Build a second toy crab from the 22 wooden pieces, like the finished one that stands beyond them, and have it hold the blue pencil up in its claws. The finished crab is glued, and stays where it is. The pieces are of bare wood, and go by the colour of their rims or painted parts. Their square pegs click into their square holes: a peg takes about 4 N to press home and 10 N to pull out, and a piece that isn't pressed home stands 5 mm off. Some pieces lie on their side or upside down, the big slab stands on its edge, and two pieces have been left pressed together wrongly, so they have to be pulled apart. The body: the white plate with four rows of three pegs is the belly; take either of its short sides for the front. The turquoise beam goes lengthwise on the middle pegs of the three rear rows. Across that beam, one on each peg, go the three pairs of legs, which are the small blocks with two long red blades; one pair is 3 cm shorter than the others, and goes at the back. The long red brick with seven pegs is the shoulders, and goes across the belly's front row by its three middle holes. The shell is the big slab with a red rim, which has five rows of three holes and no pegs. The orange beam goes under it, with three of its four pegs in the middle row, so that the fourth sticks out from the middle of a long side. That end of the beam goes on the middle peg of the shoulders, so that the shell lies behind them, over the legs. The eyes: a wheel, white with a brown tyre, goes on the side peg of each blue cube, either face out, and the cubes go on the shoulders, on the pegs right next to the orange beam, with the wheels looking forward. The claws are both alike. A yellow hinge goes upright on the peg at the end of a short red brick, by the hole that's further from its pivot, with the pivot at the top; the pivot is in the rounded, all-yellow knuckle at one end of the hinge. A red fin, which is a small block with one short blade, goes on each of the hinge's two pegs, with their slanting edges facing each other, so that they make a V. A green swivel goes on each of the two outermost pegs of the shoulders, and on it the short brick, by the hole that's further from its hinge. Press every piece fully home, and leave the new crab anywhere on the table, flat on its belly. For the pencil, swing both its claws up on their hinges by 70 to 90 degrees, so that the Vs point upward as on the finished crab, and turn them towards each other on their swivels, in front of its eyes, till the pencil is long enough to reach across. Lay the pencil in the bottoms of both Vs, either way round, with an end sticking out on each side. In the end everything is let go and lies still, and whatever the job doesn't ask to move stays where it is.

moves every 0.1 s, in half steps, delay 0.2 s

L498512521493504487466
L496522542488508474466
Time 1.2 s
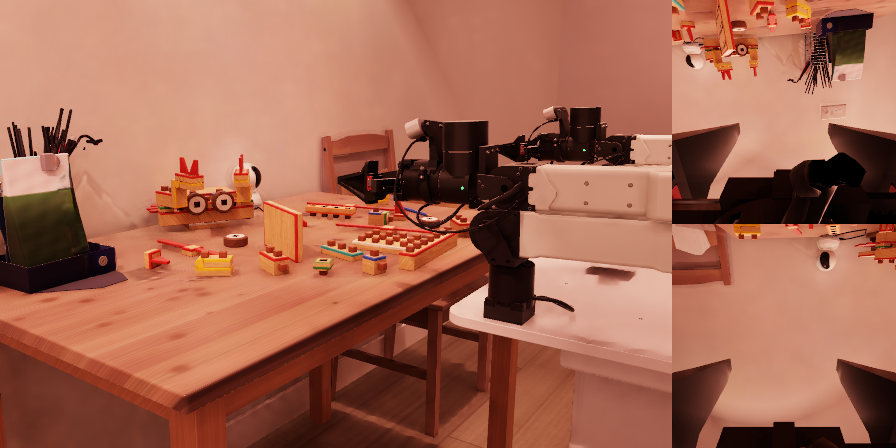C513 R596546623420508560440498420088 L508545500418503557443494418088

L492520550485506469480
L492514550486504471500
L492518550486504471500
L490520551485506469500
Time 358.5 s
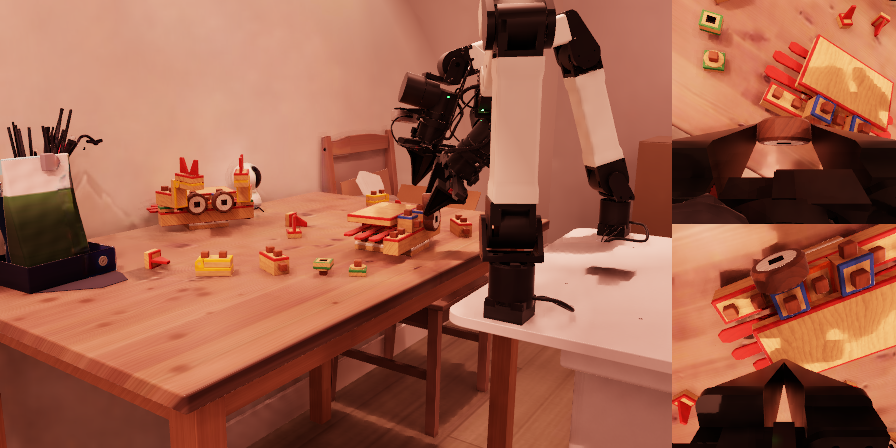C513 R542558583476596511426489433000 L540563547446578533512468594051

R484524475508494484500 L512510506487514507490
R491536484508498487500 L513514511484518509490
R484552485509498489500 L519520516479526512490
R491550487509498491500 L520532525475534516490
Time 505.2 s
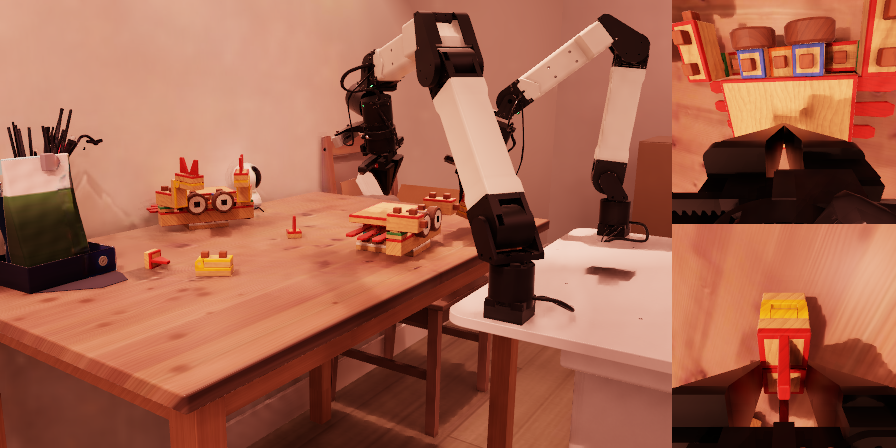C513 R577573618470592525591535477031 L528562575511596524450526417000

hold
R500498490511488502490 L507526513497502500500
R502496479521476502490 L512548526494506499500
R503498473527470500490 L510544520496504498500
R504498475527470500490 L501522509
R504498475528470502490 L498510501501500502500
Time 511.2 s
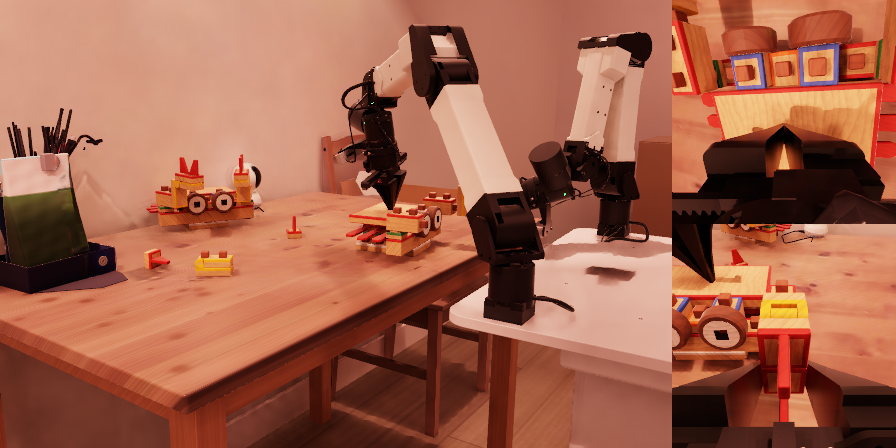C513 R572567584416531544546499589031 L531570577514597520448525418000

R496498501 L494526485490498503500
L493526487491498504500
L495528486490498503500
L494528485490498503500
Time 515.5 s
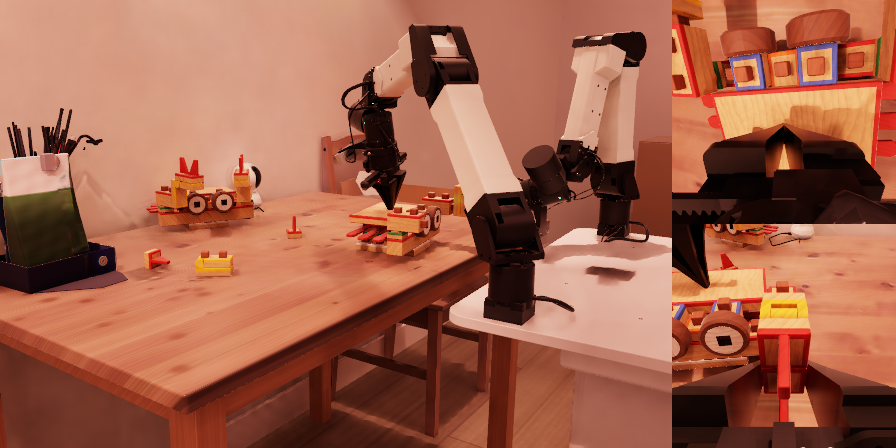C513 R570567583419530551553500585031 L531570578514597521448525418000

L494526485490498503500
L494526485490498503500
L494528485490498503500
L494526485490498503500
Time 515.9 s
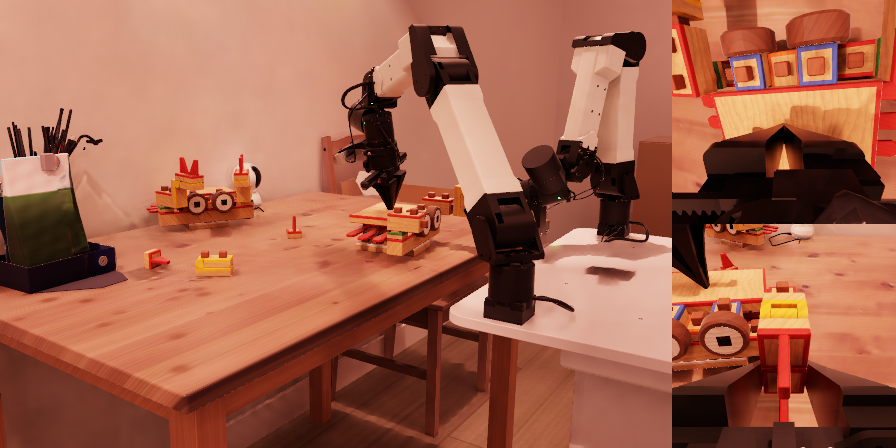C513 R570567583419530551553500585031 L531570578514597521448525418000

L494526485490498503500
L494528485490498503500
L494528485490498503500
L494528485490498503500
L494526485490498503500
L495526486490498503500
R494498505 L500526483488500501500
R489496508498502501490 L505528479487500499500
R487494509 L510528476486500498500
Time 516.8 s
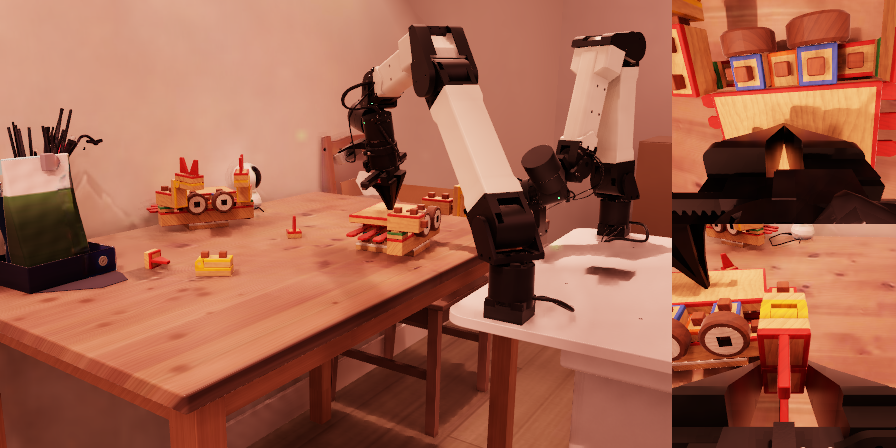C513 R569567583419530551553500585031 L531570578514597520448525418000

R485492511500504503490 L514526475485500496500
R490494507 L514526475485500496500
R494494505 L514528475485500496500
R498496501 L508526480489500498500
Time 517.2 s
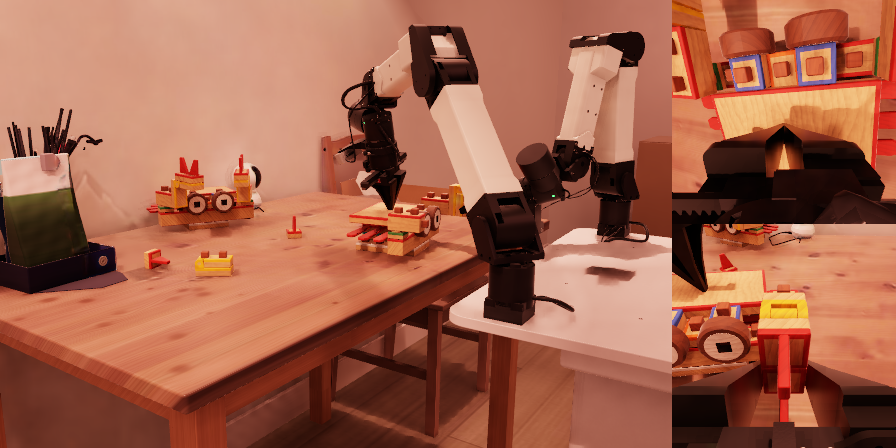C513 R567567584419531551553500585031 L530570578514597520448525418000

R502498499501500502490 L502526482490500500500
R503500498 L497526485491498501500
R505502496500498500490 L493524487490498503500
R510502493 L493524487490498503500
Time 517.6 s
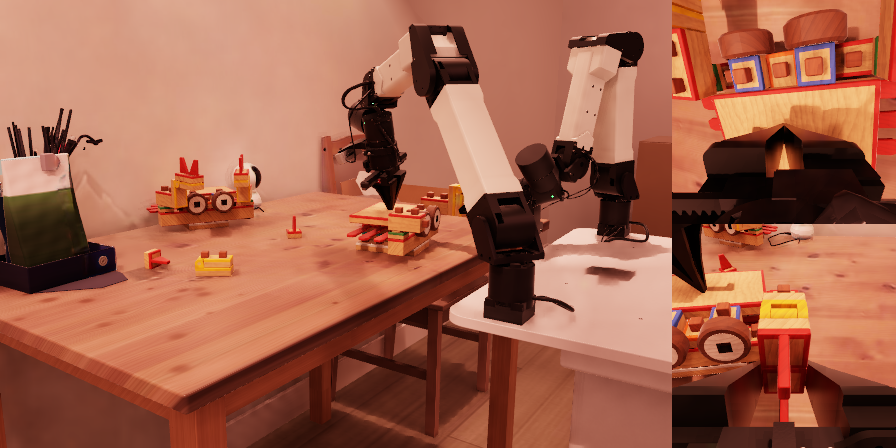C513 R567567584419530551553500585031 L530570578514597521448525418000

R513500491 L495524486491498504500
R511498492 L495524486492498503500
R506498495 L493526487491498504500
R503496498 L493526487491498504500
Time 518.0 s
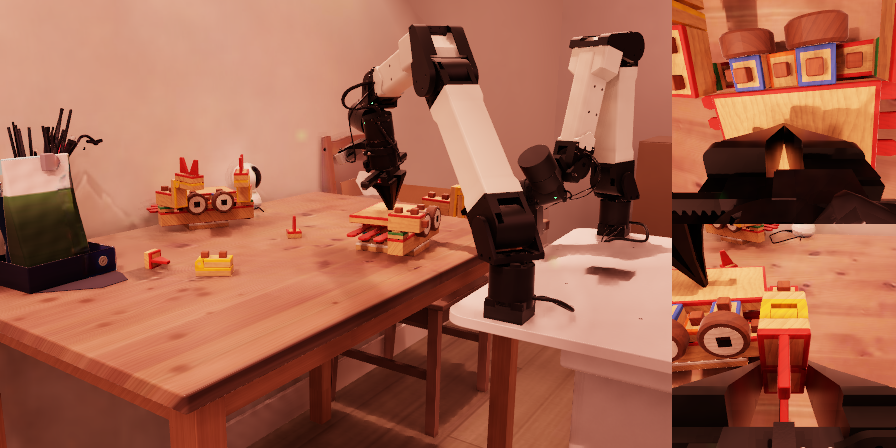C513 R569568584419531550553498585031 L531570578514597521448525418000

R503496498 L493524487491498504500
R503496498 L492524486491498504500
R503496498 L492526486490498503500
R502496499 L492526486490498503500
L492524486491498504500
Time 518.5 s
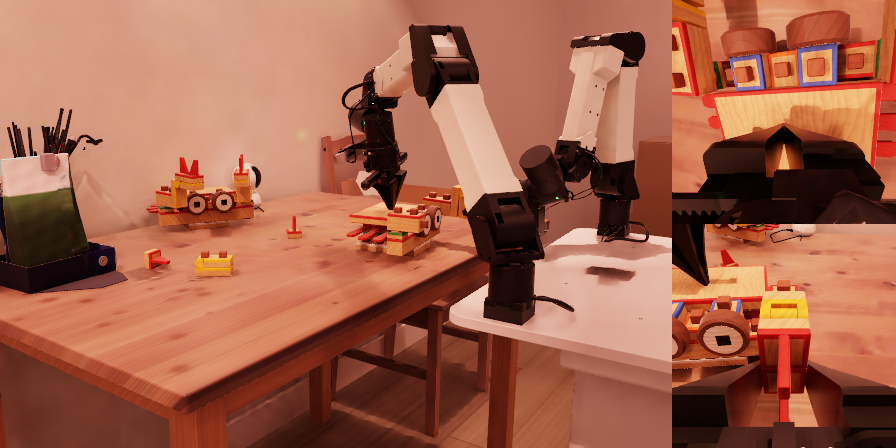C513 R569568583419531550552499585031 L531570578514597521448525418000

L493524487491498504500
L492526486491498504500
L491526487491498504500
L491524487491498504500
L492524486491498504500
L492526486491498504500
R497498502 L491526487491498504500
R494498505 L491524487491498504500
R497498500492504489490 L492526486491498504500
R504498492483506473490 L492526486491498504500
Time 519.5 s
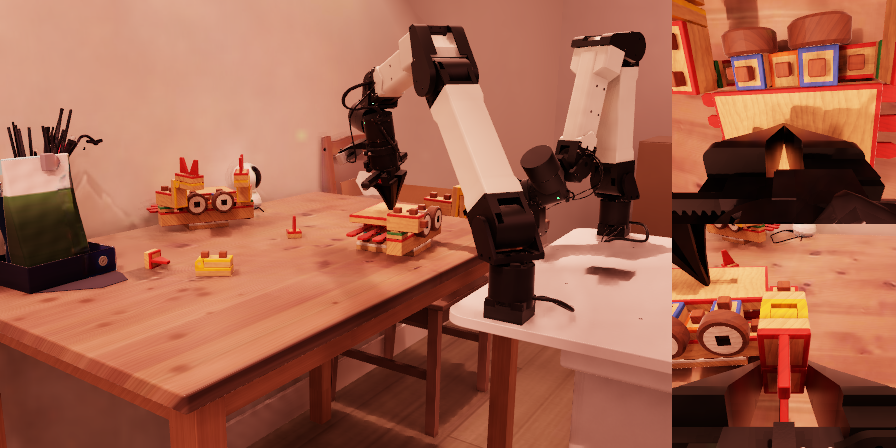C513 R569567583419531550552500585031 L531570577515597520448525418000

R512502489479506464490 L492524486491498504500
R515508489475506462490 L491524487491498504500
R515508489473506463490 L491526487491498504500
R515506487473506463490 L491526487491498504500
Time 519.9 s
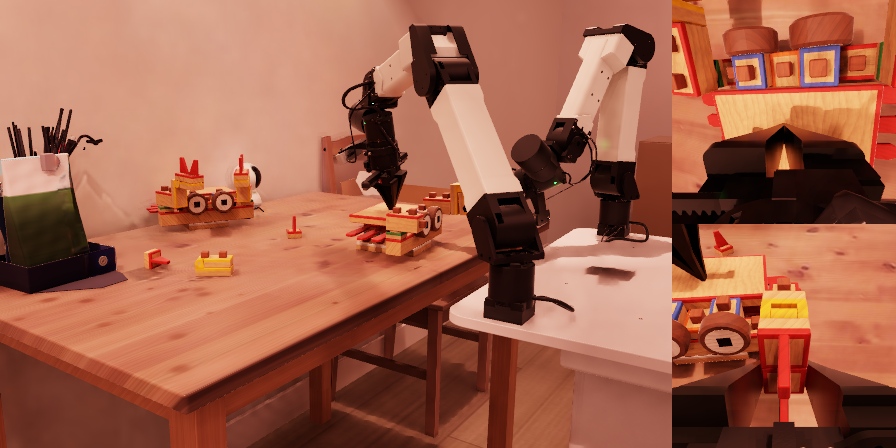C513 R569566582428549549556499583031 L531570577515597520448525418000

R515506487472506461490 L491526487491498504500
R515504487472506461490 L491524487491498504500
R515504487470506462490 L491524487491498504500
R512502486470506462490 L492526486491498504500
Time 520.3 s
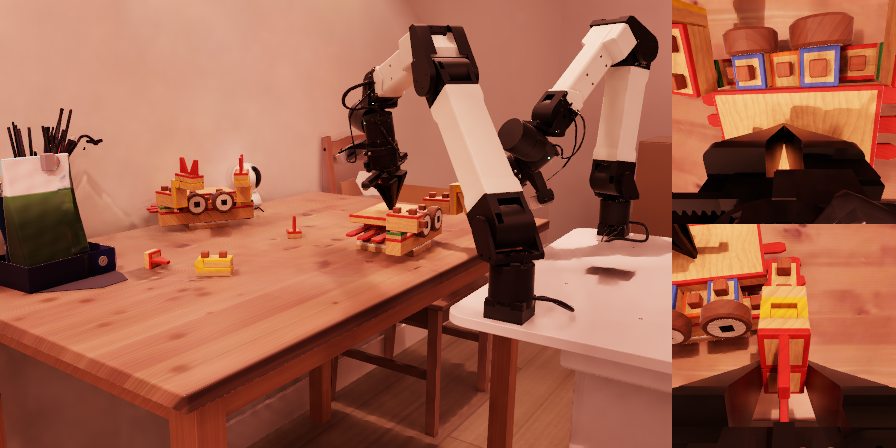C513 R570565580441568543559500581031 L531570577515597520448525418000

R512500486470506462490 L492526486491498504500
R512500486470506462490 L491526487491498504500
R512498486469506463490 L491526487491498504500
R511498487470506465490 L492524486491498504500
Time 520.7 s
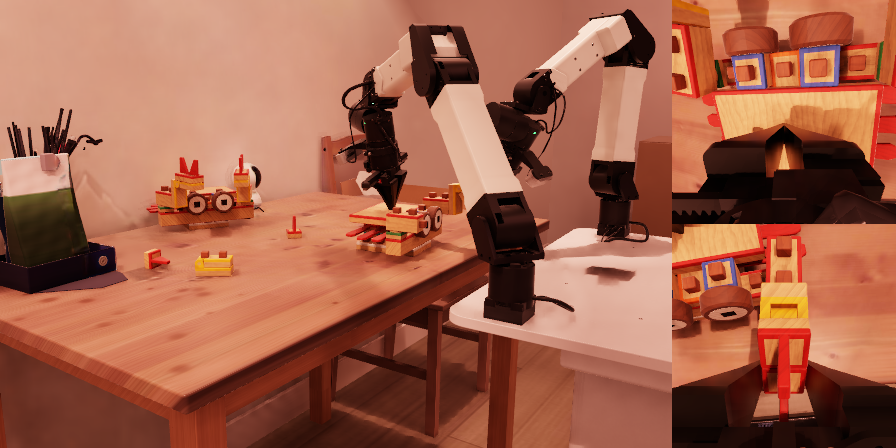C513 R570564579459585533563501578031 L531570577515597520448525418000

R511496487470506465490 L492526486491498504500
R509496489469506463490 L491526487491498504500
R509494489469506463490 L491526487491498504500
R507492490470506465490 L492524486491498504500
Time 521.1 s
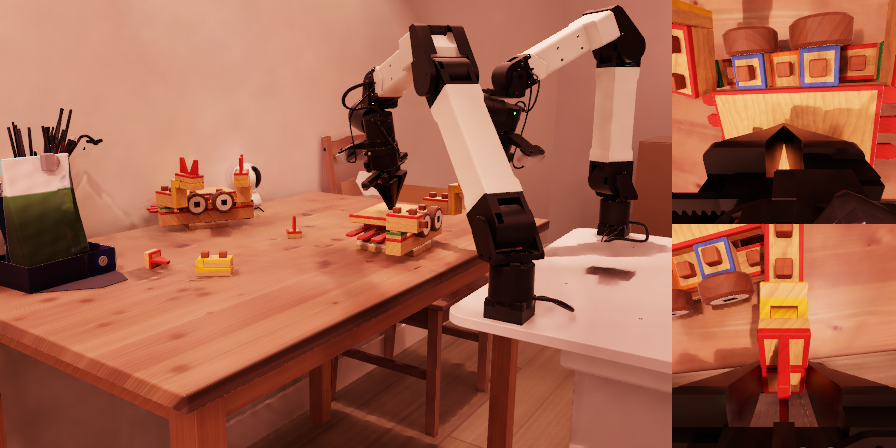C513 R571562577478596518567502574031 L531570577515597521448525418000

R506492491468506466490 L492524486491498504500
R506490491467506467490 L491526487491498504500
R504490492467506467490 L491526487491498504500
R504488492467504467490 L492526486491498504500
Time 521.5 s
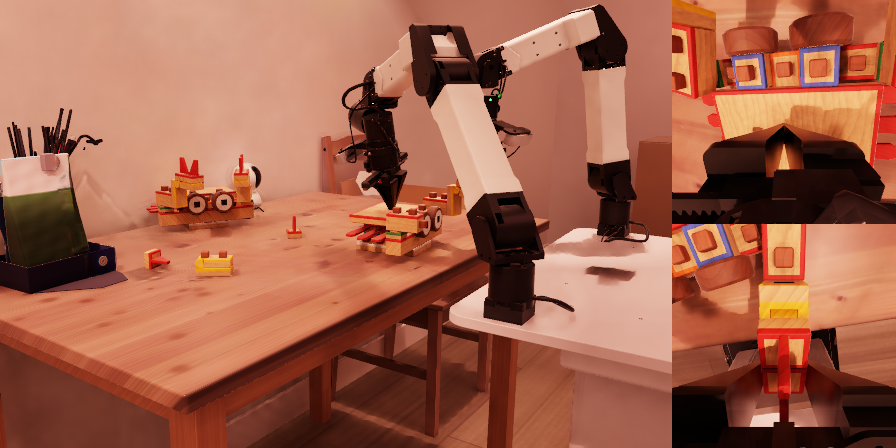C513 R570561575498600499571502570031 L531570577515597521448525418000

R505494496479502478490 L492524486491498504500
R506500498490500490490 L491526487491498504500
R506502501495500496516 L491526487491498504500
R503502500495500496516 L491524487491498504500
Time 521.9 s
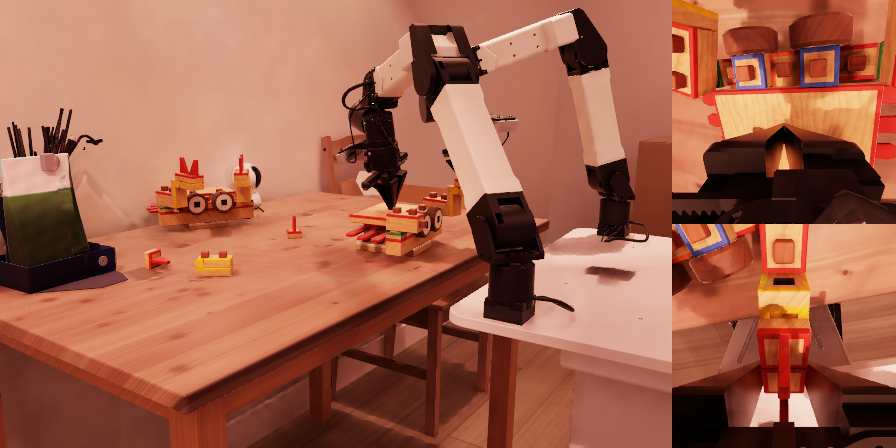C513 R570560574512598485573501568031 L531570577515597521448525418000

R504502499496502495511 L492526486491498504500
R512500499494502492500 L492526486491498504500
R510500497495502494500 L491526487491498504500
R508500497496502495500 L491526487490498503500
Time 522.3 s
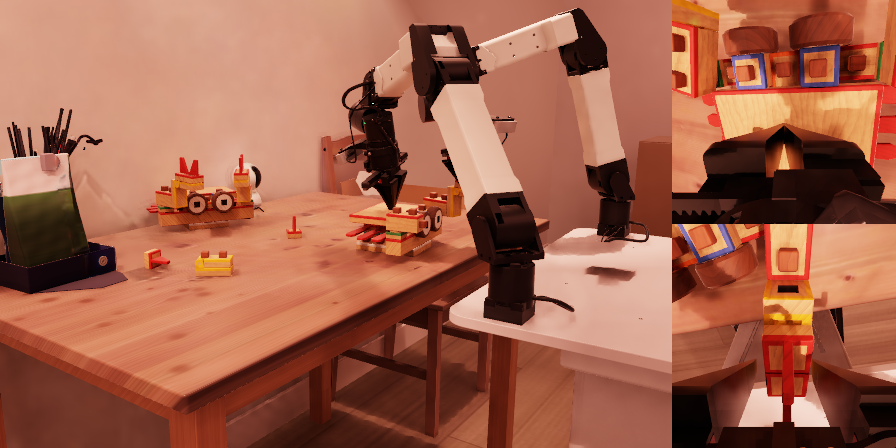C513 R569560575511598485573502568045 L531570577515597521448525418000

R505500496 L492526486490498503500
L493524487491498504500
L493524487491498504500
L492526486491498504500
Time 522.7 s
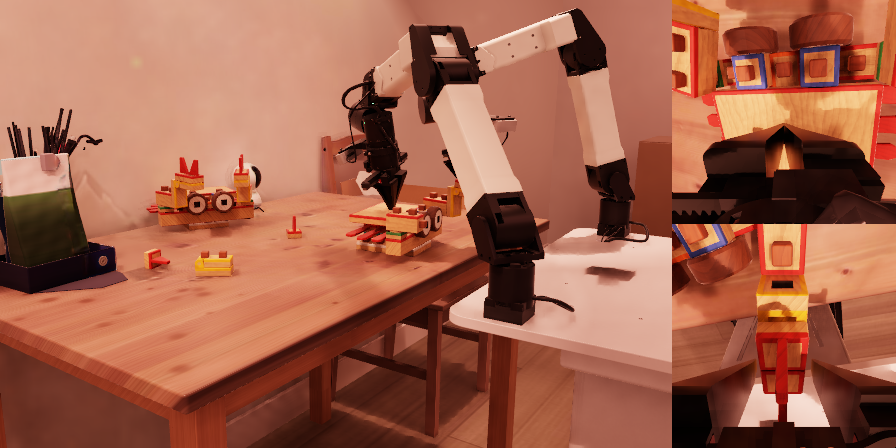C513 R570560575513598483574502568046 L531570577515597520448525418000

L491526487491498504500
L491526487491498504500
L491524487491498504500
L491526487491498504500
L492526486491498504500
L491524487491498504500
L491526487491498504500
L492526486491498504500
L492526486491498504500
L491526487491498504500
R495470506 L491516491494498505500
R491442511 L491508494496498505500
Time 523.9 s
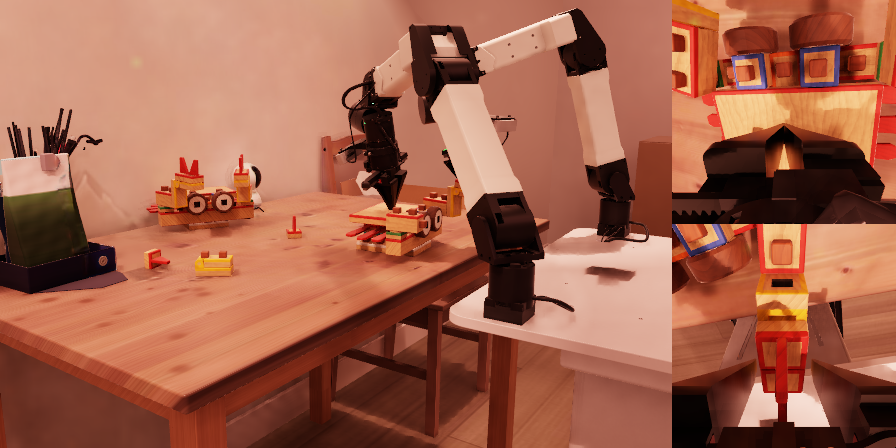C513 R570560574513598483574502568046 L531570577515597520448525418000

R495454511 L491508494496498505500
R503456518500502500500 L492502499498498504500
R500444524501506504500 L491494501501498504500
R499450523501506504500 L491494501
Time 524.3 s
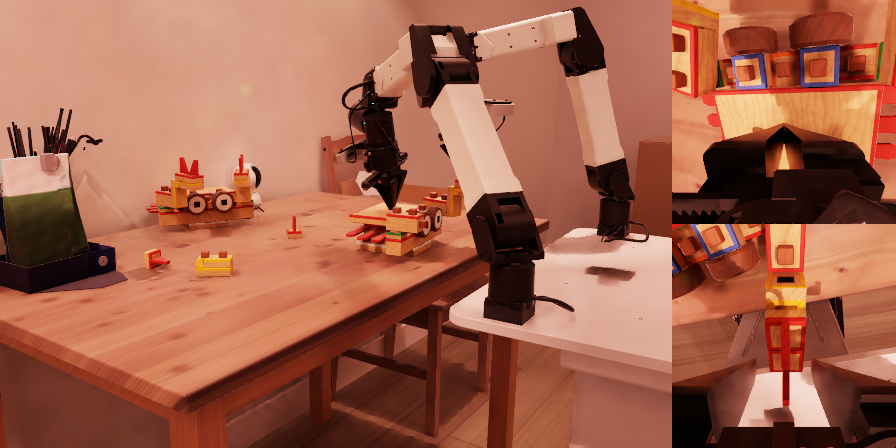C513 R568552576512598483574503567046 L531570577515597520448525418000

R506466525503514510500 L481470494502496506500
R508478531504524519500 L469446485500494507500
R503482532505526524500 L450454472500488510500
R499488530504524522500 L435478461498484511500
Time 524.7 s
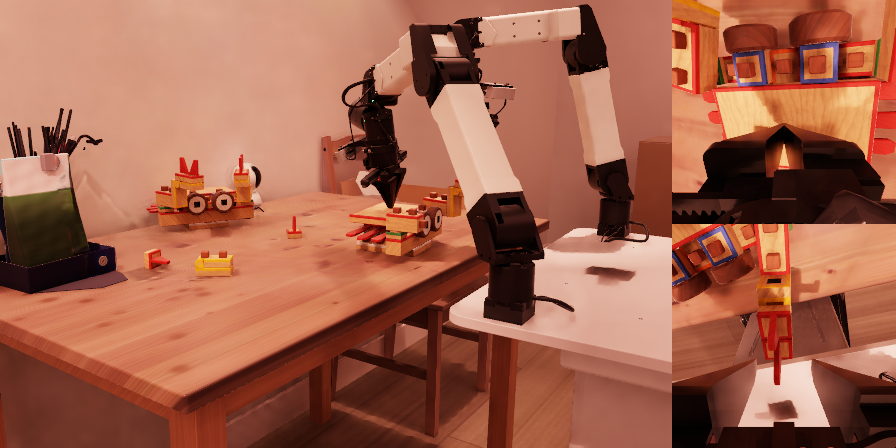C513 R569544581506598482578506562046 L530568577513597521448524418000

R498492528504522519500 L428494456497484512500
R495494521502516513500 L450494472500488510500
R496494522502516513500 L450492475501490512540
R499494526502518516500 L442496471501488512540
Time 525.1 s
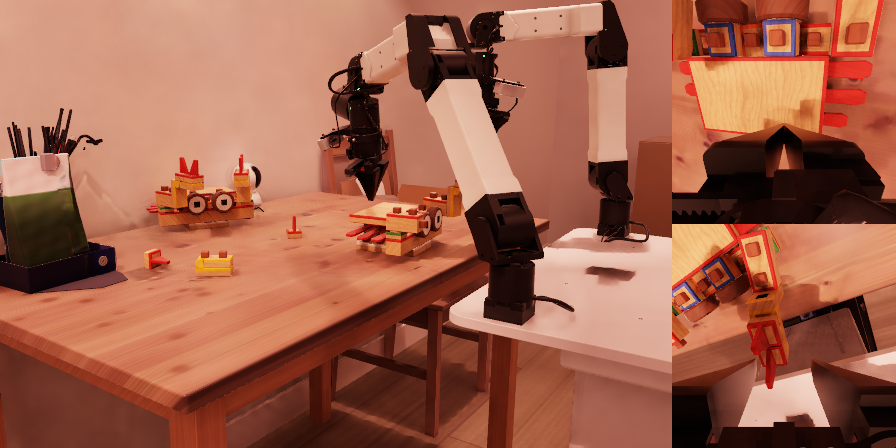C513 R571541586492598483585515550046 L519564570506598520455520413000

R500490527502522520500 L431498463499484513540
R495492521502516516500 L444496471499488513522
R496492522501516514500 L448496473499488513509
R499494526502520516500 L443498469499488513500
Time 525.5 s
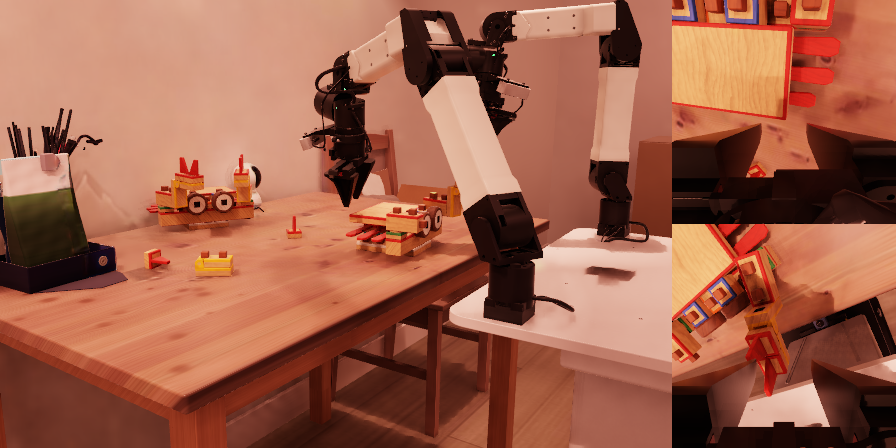C513 R573540590481597485589523540046 L507564563498598519462517409052

R500490527501522519500 L430500462499484513500
R495492521501516514500 L444498471498488511500
R495492524501516514500 L448498473498488511500
R499492526499520516500 L442502468498486511500
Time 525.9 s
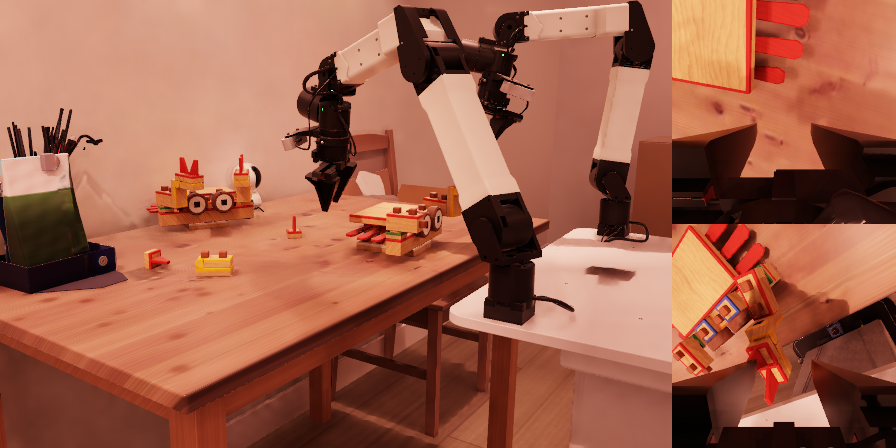C513 R574539594472595488590530530046 L497565557491598517469513406053

R500490527498522518500 L432504460498484514500
R497492520499516516500 L445500468498488511500
R495492521499516516500 L448502473498488511500
R496490525497518517500 L442504468498488511500
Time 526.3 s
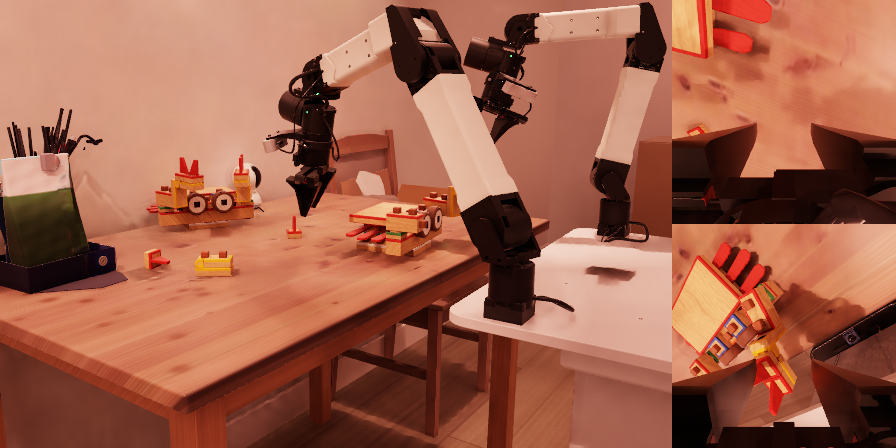C513 R576538598464593491591537520046 L487567551484598514476510403053

R498488528497522520500 L432510460497484512500
R497490520499516516500 L447508467495488511500
R496490522498516514500 L449508470494488509500
R498490528496520515500 L442510468495486511500
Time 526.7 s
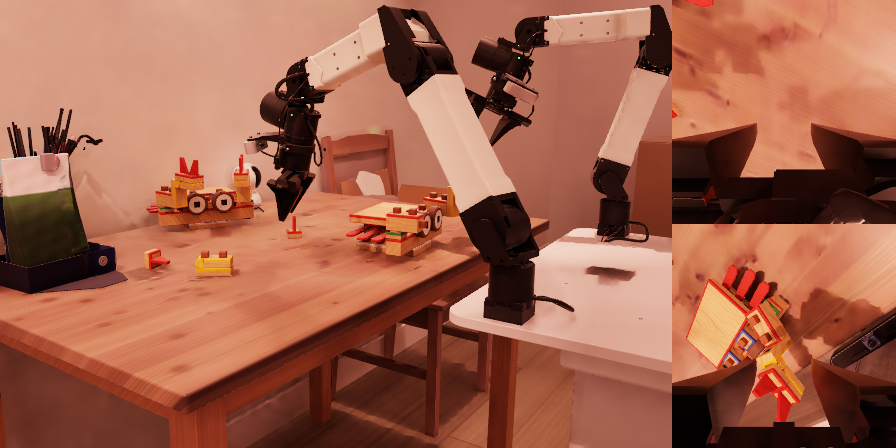C513 R577538602457590494589544511046 L478568546478597512483508402053

R499488530497524517500 L432514460494484512500
R497490520498516514500 L445508468495486511500
R496490522498516514500 L450508472497488510500
R499490530497520517500 L442510468495486511500
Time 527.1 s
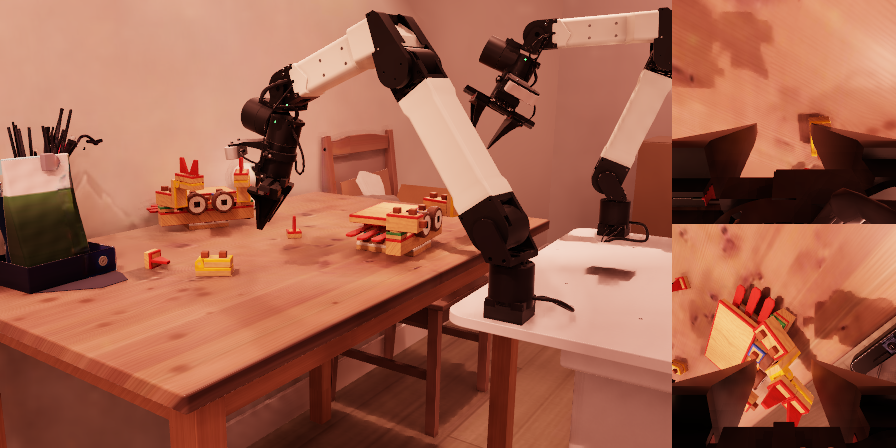C513 R579537607450587498587550498046 L467571539473596506492504400053

R500488534497524517500 L431516463494484512500
R496490522498518514500 L451510469494488509500
R499490530496522515500 L454518474496488508500
R503488545494532519500 L447530474497488510500
